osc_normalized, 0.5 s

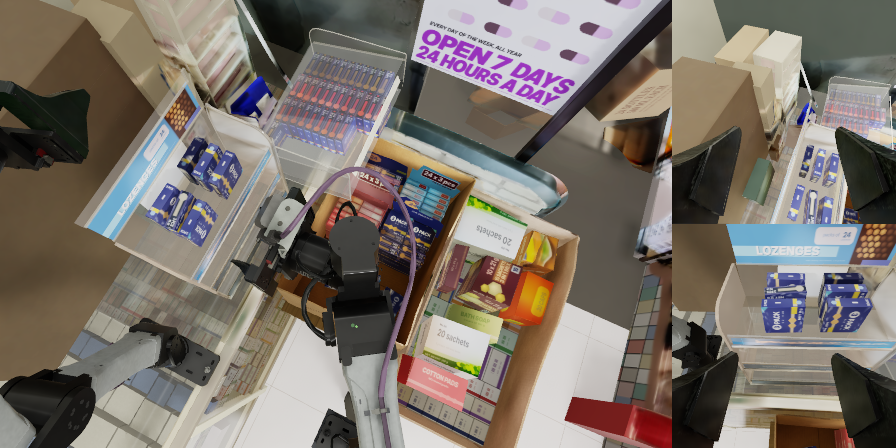R 249 96 662, -3 99 -12, 100 2 -1, 87. L 256 315 875, 94 33 -8, 34 -94 0, 87. Camera 159 -87 1228, 27 13 -95, 43 -90 0

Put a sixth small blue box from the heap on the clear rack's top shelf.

[0.003, 0.000, 0.002, 0.000, 0.000, 0.000, -1.00, 0.000, 0.000, 0.000, 0.000, 0.000, 0.000, -1.00]
